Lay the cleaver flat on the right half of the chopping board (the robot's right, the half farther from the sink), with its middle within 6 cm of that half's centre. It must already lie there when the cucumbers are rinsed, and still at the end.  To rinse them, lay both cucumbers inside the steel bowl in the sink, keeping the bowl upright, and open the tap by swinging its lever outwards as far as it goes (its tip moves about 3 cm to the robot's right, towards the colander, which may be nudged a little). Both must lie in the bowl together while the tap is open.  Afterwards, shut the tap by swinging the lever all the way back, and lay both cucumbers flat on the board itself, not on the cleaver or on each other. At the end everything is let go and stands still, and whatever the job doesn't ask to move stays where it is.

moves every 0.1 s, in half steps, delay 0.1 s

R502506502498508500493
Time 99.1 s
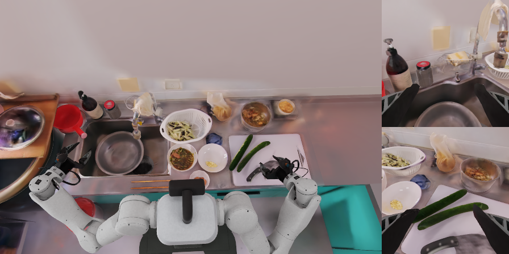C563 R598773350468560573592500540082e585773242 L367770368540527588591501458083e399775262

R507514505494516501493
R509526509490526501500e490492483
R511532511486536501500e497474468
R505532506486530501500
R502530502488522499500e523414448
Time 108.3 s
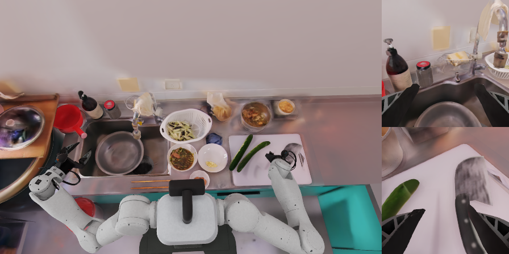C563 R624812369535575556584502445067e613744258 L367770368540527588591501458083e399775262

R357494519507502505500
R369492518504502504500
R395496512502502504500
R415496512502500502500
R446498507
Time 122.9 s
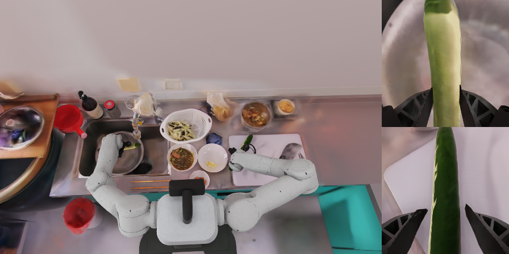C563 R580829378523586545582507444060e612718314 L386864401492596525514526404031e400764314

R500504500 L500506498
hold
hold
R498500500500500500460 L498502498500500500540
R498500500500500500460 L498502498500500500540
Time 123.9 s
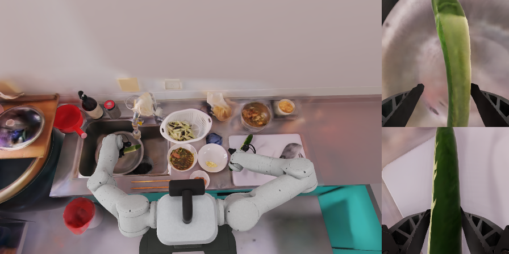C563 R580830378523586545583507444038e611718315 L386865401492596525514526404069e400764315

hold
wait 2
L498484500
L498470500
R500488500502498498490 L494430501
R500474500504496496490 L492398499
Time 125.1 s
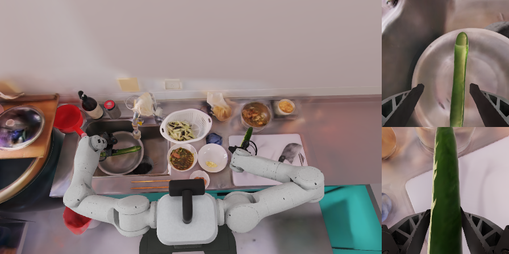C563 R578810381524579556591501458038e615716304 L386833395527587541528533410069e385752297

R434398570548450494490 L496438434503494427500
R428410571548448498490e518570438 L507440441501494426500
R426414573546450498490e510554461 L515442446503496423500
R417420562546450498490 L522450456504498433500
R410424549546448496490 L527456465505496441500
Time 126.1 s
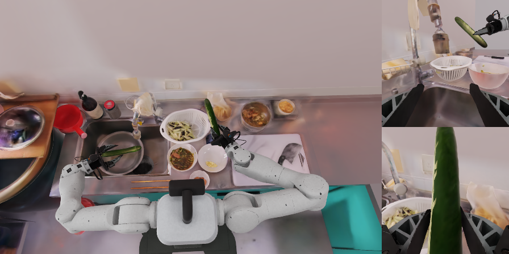C563 R527771397449526582585502552038e616716302 L410792369585494553553504415069e381748279

R371472454511454507490e476478561 L619430461515498462500
R382472459511458507490e474486561 L623426481512500473500
R394476464509462505490 L624426494508500481500
R417480472509470505490 L625420504509500485500
R434482478507476505490 L625420508508498483500
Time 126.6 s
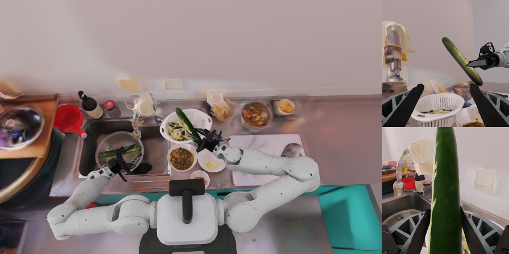C563 R500766387423517562563501578038e610711315 L438775366579470554557501418069e379741274

R457488486504484504490 L622430515492502481500e508534483
R471488493504490502490 L617440523474508478500e512550481
R488494499 L603456531453512474500
R494494501 L598466535441518473500
R498494502 L584468534446516477500
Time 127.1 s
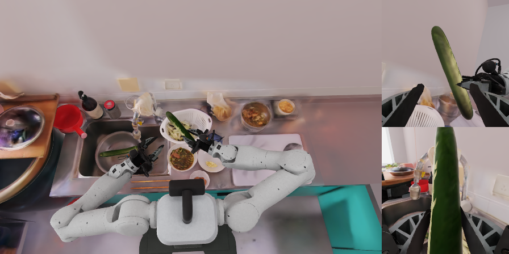C563 R492764384417515553554500584038e606709321 L466763373576472559551468420069e381747273

R498492500 L571466534456514480500
R498492502 L567470534479508488500
R498494502 L566466538
R498494500 L564468538
L558470541
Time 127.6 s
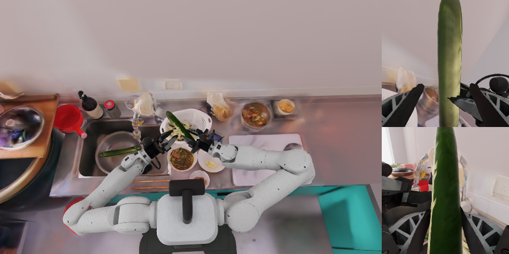C563 R492764384417514553554499584038e606709321 L486758383578481560540443429069e387761280

L539478532
L526480522
L511490511
L504496504
hold
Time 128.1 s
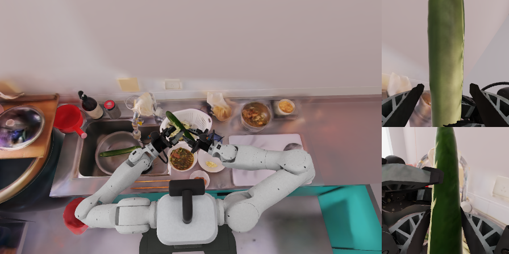C563 R492764384417514553554499584038e606709321 L492755388578479559540443428069e392769285

hold
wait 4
L500498500500500500460
L502498498500500500460
L502498498500500500460
L500500500500500500462
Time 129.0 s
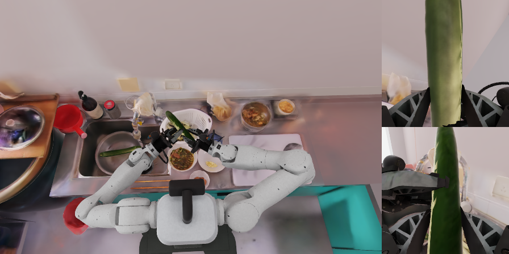C563 R492764384417514553554500584038e606709321 L492755388578479559540443428037e392769286

L500500500500500500465
L500500500500500500464
R500500500500500500536 L500500500500500500465
R500500500500500500536
R500502500498500500530
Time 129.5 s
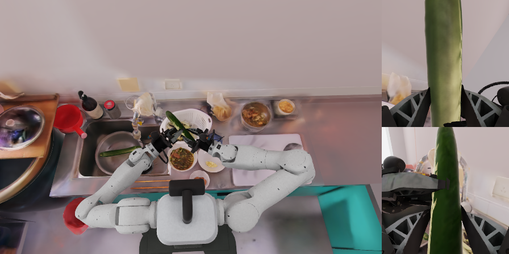C563 R492763384417514553554499584053e606709321 L492756388578479559540443428036e392769286

R502506500498500500511
R502504500
R502504500
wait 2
R514500495
R527498487
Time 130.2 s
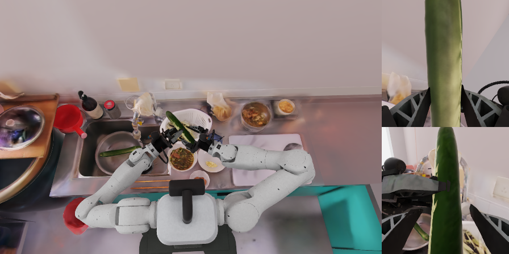C563 R492763384416514553554500584073e607710319 L492756388578479559540443428036e392769285

R552492475 L485500493506498503490
R573488463 L472504484513496505490
R562486472 L441516465525494510490
R543484482 L415522448538492515490
R525488490e519574426 L390540438546486520490
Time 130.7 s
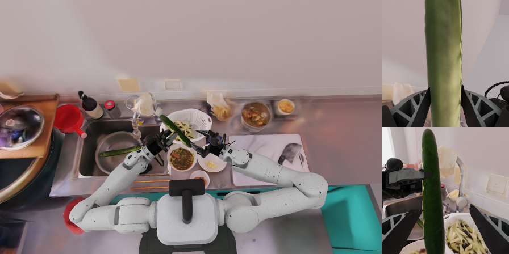C563 R505762377416515553553500585073e617719299 L483755383576472558544458421036e388763280

R514490495 L377548431550484523490
R506492497 L374562437540486524490
R502496500 L375570447530490523490e498476452
R498496500 L374580464510496519490e506498455
R498496500 L367586478491498515490
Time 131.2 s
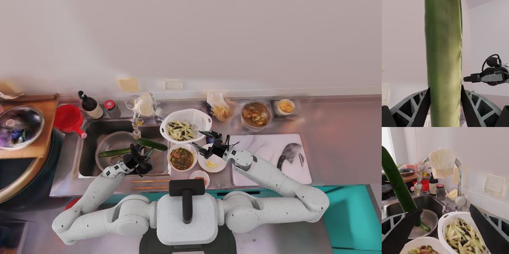C563 R508761376417514553554500584073e620729289 L449767366578464551555501417036e382750269

L370590486488502517490
L375588492488502517490e515538493
L374584508486500523490e515542509
L373580522485500530490
L377576542480502540490
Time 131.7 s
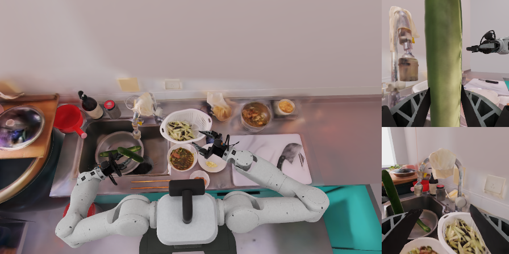C563 R508761376417514553554500584073e620729289 L421788363585484551552500414036e384754269

L383574555478500546490
L388568567479500550490
L396568570480502548490
L423556574489500555490
L438556572493502571490
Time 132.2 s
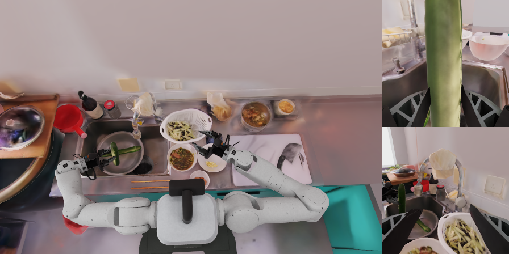C563 R508761376417514553554500584073e620729289 L394812374582533546548503412036e385756287

L456548568497500577490
L472552561497502579490
L484558546497504579490
L492560543497504577490
L504566524495506571490
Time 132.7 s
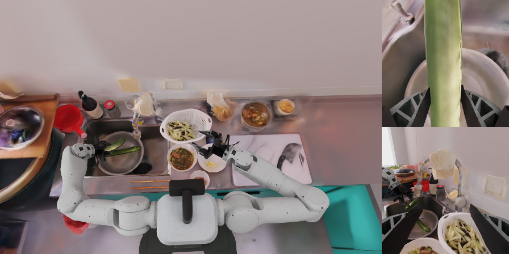C563 R508761376417514553554500584073e620729289 L383829389539581543537530412036e382748291

L512568517496506567490
L520564502495506553490
L526554494496504541490
L518536494499502528490
L516524495498504516490
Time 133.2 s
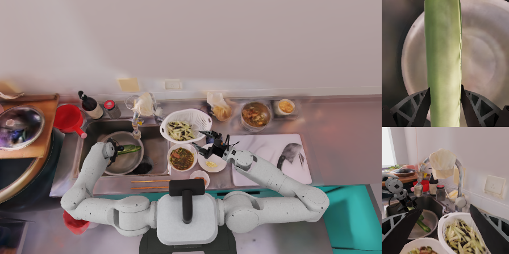C563 R508761376417514553554500584073e620729289 L385846390493592538515539409036e383751293

L506512497499502508490
hold
L500498504
hold
hold
hold
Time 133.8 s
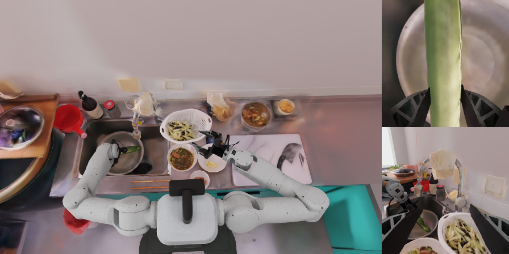C563 R508761376417514553554500584073e620729289 L385848389490592538513539409036e384753294

hold
L502510498
L501524494498500500490
L505552486492500499490
L504572482490498499490
L506568483492498499490
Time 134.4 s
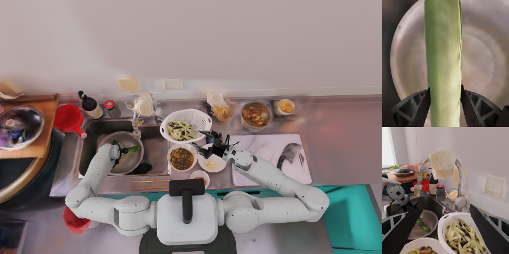C563 R508761376417514553554500584073e620729289 L386854389490593536513537408036e386755295

L505556487
L499546492
L499544492
L499538494
L499530494
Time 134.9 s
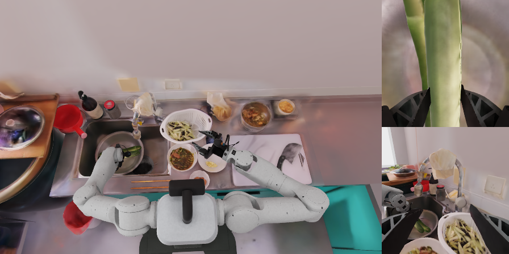C563 R508761376417514553554500584073e620729289 L387866388491594534513535407036e390762298

L497516494
L497508494
L495506494
L495504494
L498504496
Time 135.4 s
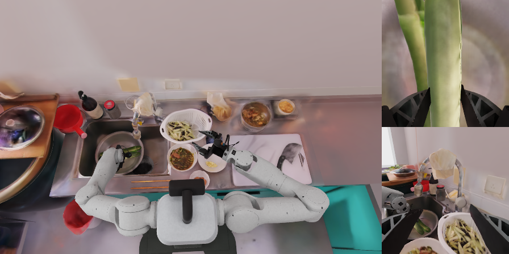C563 R508761376417514553554500584073e620729289 L387868387491594534513535407036e391763298

L498502498
L498502498
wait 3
L500500498500500500515
L500500500500500500515
L500500500500500500512
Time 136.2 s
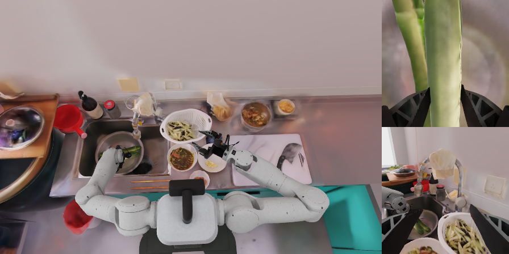C563 R508761376417514553554500584073e620729289 L387868387491594533514534407042e391763298

hold
hold
hold
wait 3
L500486500
L500470498
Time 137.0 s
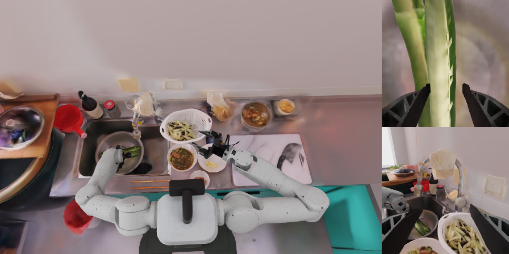C563 R508761376417514553554500584073e620729289 L387868387490594533513534407049e390762298

L498432498
L498402498
L505398512506492477500
L516408523512486453500
L515424527515478440500
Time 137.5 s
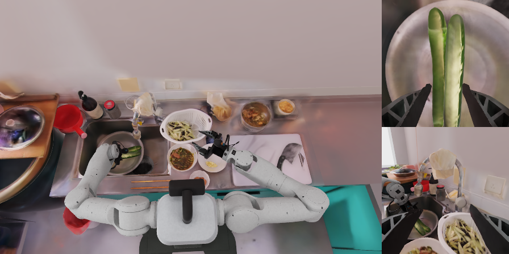C563 R508761376417514553554500584073e620729289 L390849388502593536521534409049e385754293

L515436527514474434500
L521446526514474430500
L525448526516474430500
L534456525516474430500
L540462522514476430500e523552492
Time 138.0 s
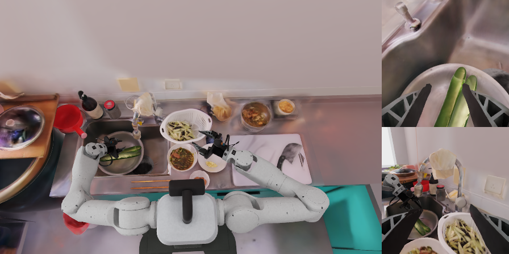C563 R508761376417514553554500584073e620729289 L398830397549567556561519423049e386756290

L576458521524490433500e534568495
L607454524538502434500
L628462518540508434500
L634466520540506434500
L625472530533504449500
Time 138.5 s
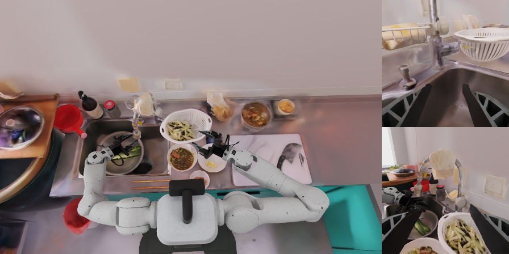C563 R508761376417514553554500584073e620729289 L421818402573515567567504426049e395771292

L612476542525504462500
L587476548514502479500
L569482550505500491500
L543488534
L528494521
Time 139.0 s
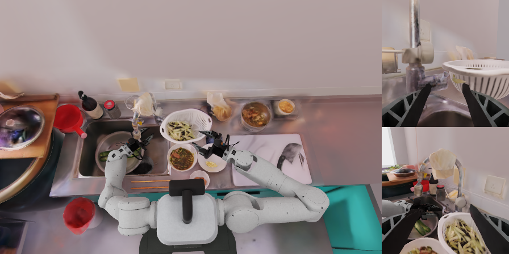C563 R508761376417514553554500584073e620729289 L445812413575487565566500425049e410782302

L511500509
L504500504
hold
hold
hold
L509502507498500500471
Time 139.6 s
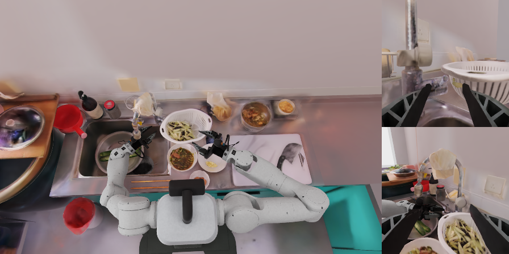C563 R508761376417514553554500584073e620729289 L446812414575487565566500425049e411782304

L517502514498500500471
L526500520500500500482
L526498524
L528498525
L528498525
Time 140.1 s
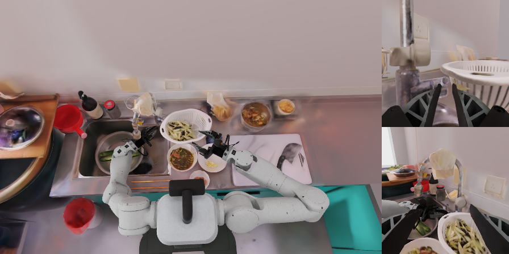C563 R508761376417514553554500584073e620729289 L452813419575488566566500425021e414782308

L528498523
L526498522
L523498512
L522498502
L522498496
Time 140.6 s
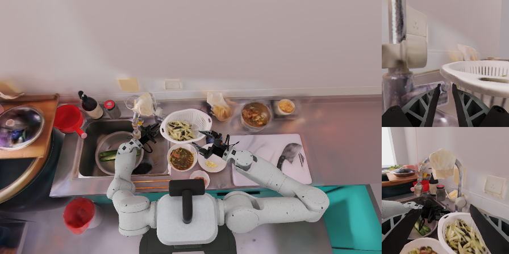C563 R508761376417514553554500584073e620729289 L457813423574488566566500425021e418782311

L523500492
L523502490
L525504488
L523504488
L521504488
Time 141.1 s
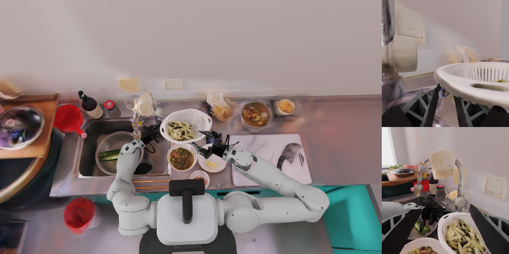C563 R508761376417514553554500584073e620729289 L461812422574488566567500426021e418783309

L515504491
L509506493
L505506493
L505504493
L505504493
L505506493
L506504495
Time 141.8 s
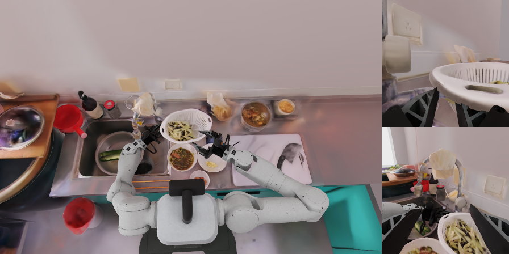C563 R508761376417514553554500584073e620729289 L463812422574487566567500425021e418784308

L504504496
L504504496
L502504498
L502504498
L504504498
L504504498
L504504498
L504504498
L504504498
L504504498
L504504498
L504504498
L504504498
L504504498
L500498500
L498492504
L493490509
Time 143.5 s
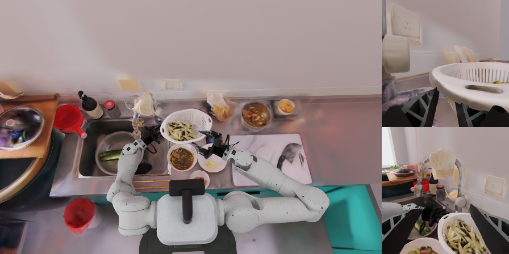C563 R508761376417514553554500584073e620729289 L463812422574488566566500425021e418784308

L489486513
L484486518
L478486520
L476486520
L472486523
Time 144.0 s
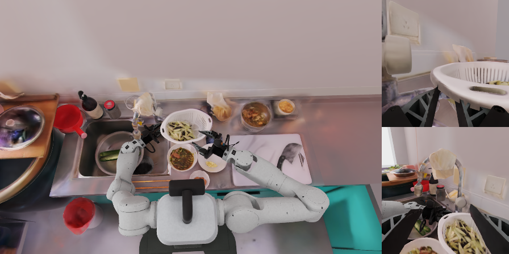C563 R508761376417514553554500584073e620729289 L462812422576489564564500423021e418782311

L472486523
L474484523
L482484518
L487486513
L489486511
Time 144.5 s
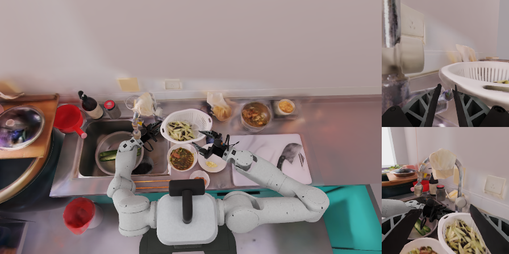C563 R508761376417514553554500584073e620729289 L459812424576490564565500424021e418781313

L489488511
L489488511
L489486511
L493490509
L496494504
L496494504
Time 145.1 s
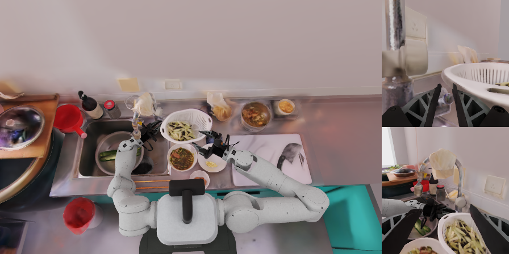C563 R508761376417514553554500584073e620729289 L458811425575489565565500424021e418781313

L496494504
L498494502
L498496502
L496496502
L496498502
L496498502
L496498502
L496498502
L496498502
L496498502
L496498502
L496498502
L496498502
L489502491500500500532
L482508482500500500532
L460518456500502500520
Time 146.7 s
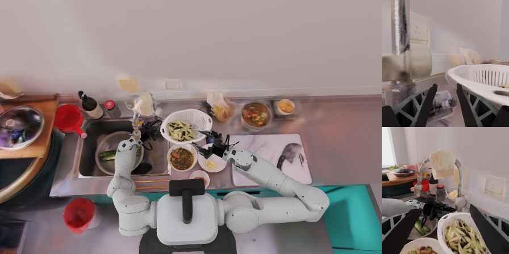C563 R508761376417514553554500584073e620729289 L456809425574487566566500425041e417781312

L442526435
L411534426493500509500
L394540421488500517500
L381546433475498534500
L376550445462496550500
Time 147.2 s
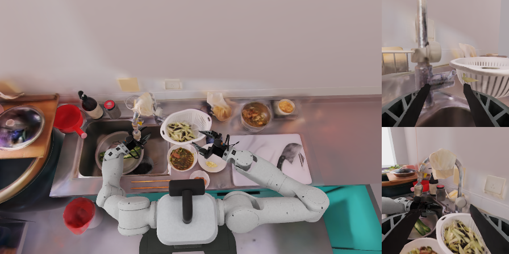C563 R508761376417514553554500584073e620729289 L435814412574496567567501426052e406778302

L375546447461496556500
L375550447461498556500e438436456
L389560446463500558500e455444470
L401558449467502559500
L429562448474512567500
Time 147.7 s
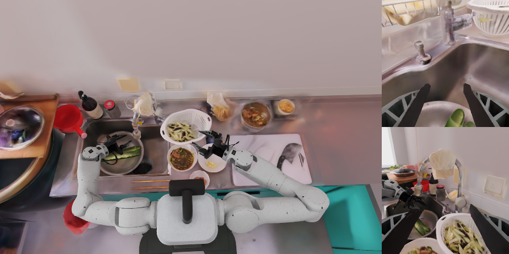C563 R508761376417514553554500584073e620729289 L404826401558551563568511428052e389763290

L448558457482522570500
L464558457484526568500
L466562457484526568500
L474560458484524562500
L478554462485520556500
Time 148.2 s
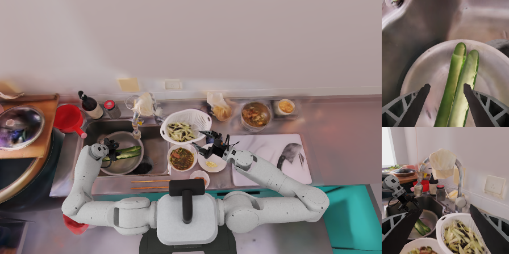C563 R508761376417514553554500584073e620729289 L389840392523586546540535415052e384754289

L485544469490518543500
L491538473491516535500e506512497
L492528479492508525500e506514497
L504524482493506513500
L501516484495504507500
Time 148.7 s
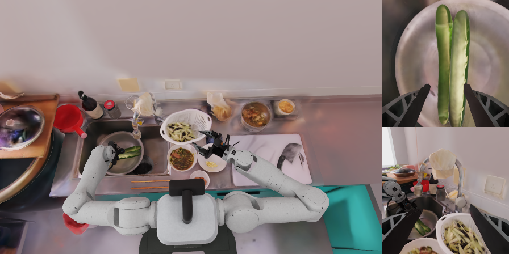C563 R508761376417514553554500584073e620729289 L385848387498592539517539410052e384755289

L505512487
L503508490
L503508490
L503508490
L503510490
L501508492
L501506494
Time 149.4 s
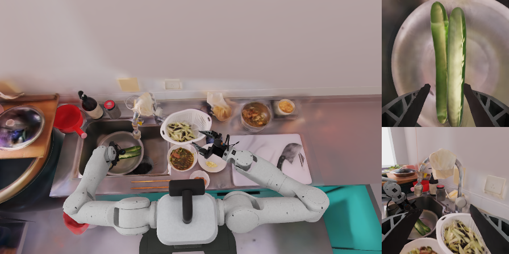C563 R508761376417514553554500584073e620729289 L385849386497593538516538409052e385755289

L500504496
hold
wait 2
L502512500
L502524500498498502500
L504548500495498507500
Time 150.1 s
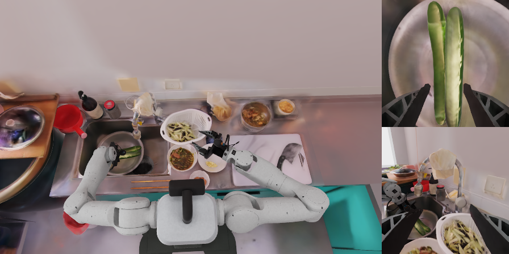C563 R508761376417514553554500584073e620729289 L386851386496593537515537408052e385757290

L504564504495498511500
L507564507495498509500
L505554510496498504500
L499544516
L496542518
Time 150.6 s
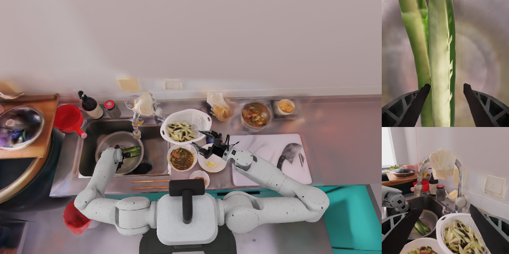C563 R508761376417514553554500584073e620729289 L386866386490594533514534407052e391765295

L495530514
L497518512
L497506508
L497500506
L496498504
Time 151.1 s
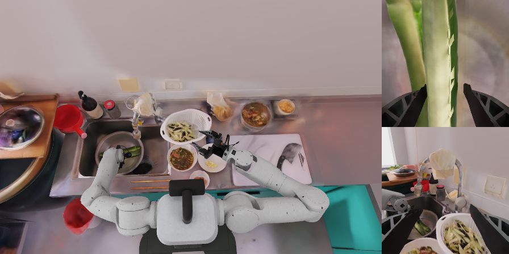C563 R508761376417514553554500584073e620729289 L386872388490594532514534407052e395769299

L496498504
L496498502
L496498502
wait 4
L500500500500500500460
L500500500500500500460
L500500500500500500461
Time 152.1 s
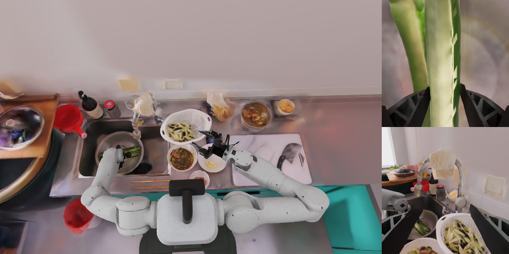C563 R508761376417514553554500584073e620729289 L386872389490594533514534407038e395769299

L500500498500500500464
L500500498500500500464
L500500500500500500464
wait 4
L498486498
L498470498
L494432503
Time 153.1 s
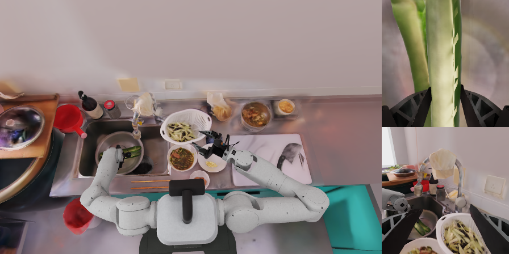C563 R508761376417514553554500584073e620729289 L386870388490594532514534407036e394767298

L493400509
L488370523510500477490
L487358531516498452490
L480360518518494438490
L484374501518494430490
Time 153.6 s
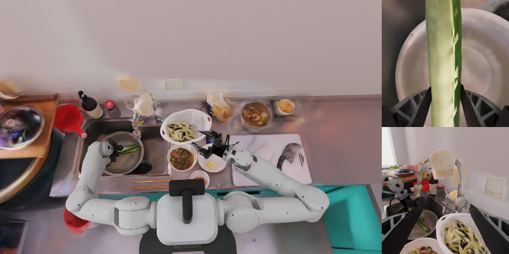C563 R508761376417514553554500584073e620729289 L386843391514592538523534409036e386757292

L488404475509494429490e495496484
L497422464505496427490e508518499
L510434457505496423490
L516434456505494423490
L517442468506494435490
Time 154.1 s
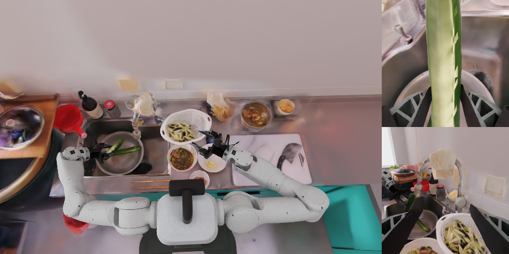C563 R508761376417514553554500584073e620729289 L389818380571555544544513411036e385756289

L520454476505496445490
L549436469513496449490
L567420446519496450490
L590426433522498452490e473456408
L606434432520500452490e479452426
